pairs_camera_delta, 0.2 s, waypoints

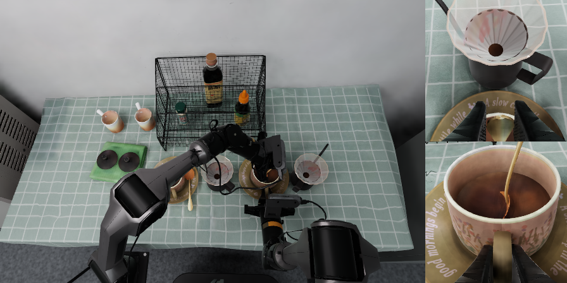R 170 161 826, 5 -57 82, 100 2 -5, 11. L 193 64 772, 73 35 59, -7 90 -44, 16. Camera 873, -5 -43 -90

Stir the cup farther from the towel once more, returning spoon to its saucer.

R: position x=+0 y=+0 z=+0 rotation rx=-0.1 ry=+0.1 rz=+0.1 grip=-11 | L: position x=+7 y=-17 z=+1 rotation rx=+0.4 ry=+0.4 rz=+0.5 grip=-16
